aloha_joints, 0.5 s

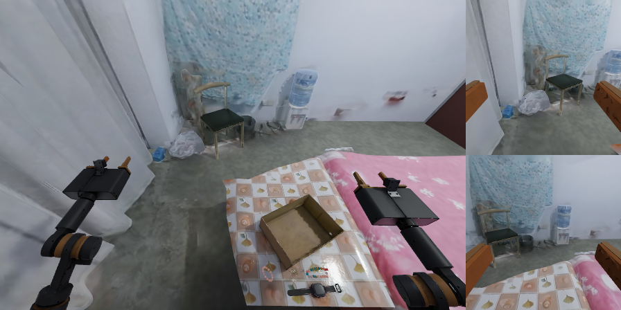R joints 109 -90 76 123 -29 -31 -156, 547 -439 475, 100 -2 0, -2 -100 1, 72. L joints -100 -93 107 -132 30 31 -19, 629 420 462, 100 -1 1, -1 -100 0, 72. Base. Camera 228 -1 875, 72 0 -69, 0 -100 0
[-1.742, -1.624, 1.860, -2.301, 0.524, 0.543, -0.339, 1.00, 1.896, -1.567, 1.333, 2.143, -0.507, -0.550, -2.729, 1.00, 0.000, 0.000, 0.000]

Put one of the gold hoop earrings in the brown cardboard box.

[-1.742, -1.624, 1.860, -2.301, 0.524, 0.543, -0.339, 1.00, 1.893, -1.550, 1.310, 2.146, -0.506, -0.575, -2.698, 1.00, 0.001, 0.001, 0.000]
